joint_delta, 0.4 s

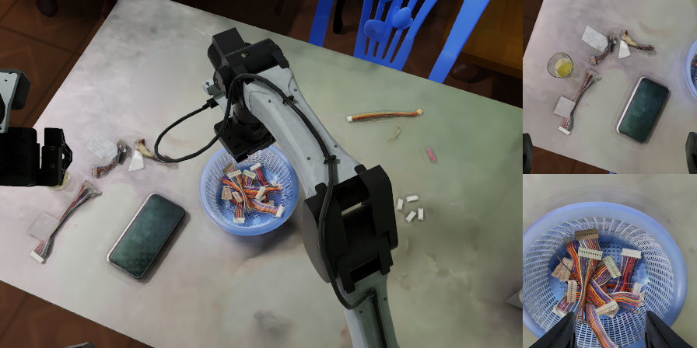R joints 29 130 123 -81 -3 -8, 388 -2 121, 1 7 -100, 60 -80 -5, 45. L joints 13 76 98 -85 7 12, 268 273 319, 46 -1 -89, 0 -100 2, 98. Camera 0 -42 872, 42 2 -91, 4 -100 0

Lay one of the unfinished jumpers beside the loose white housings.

R524603611463498471499
